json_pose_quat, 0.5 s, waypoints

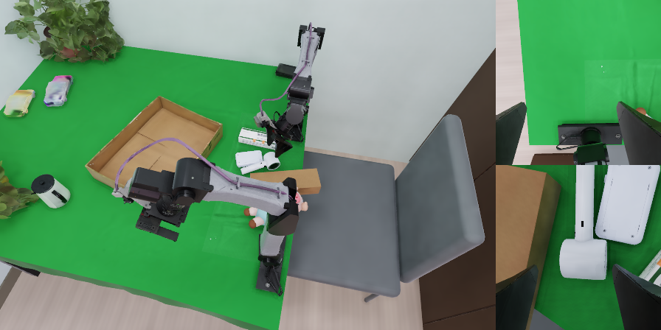R 67 -80 106, 51 50 -70, 51 -83 -22, 72. L 276 353 314, 46 -1 -89, -2 -100 0, 87. Camera 15 636 1093, 11 -53 -84, -98 -20 0
{"right": {"position": [0.067, -0.080, 0.106], "rotation": [0.200, -0.898, -0.209, -0.331], "gripper": 0.072}, "left": {"position": [0.276, 0.353, 0.314], "rotation": [0.002, 0.971, -0.008, 0.238], "gripper": 0.087}}

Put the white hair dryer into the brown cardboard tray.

{"right": {"position": [0.066, -0.074, 0.033], "rotation": [0.083, -0.917, -0.255, -0.296]}}
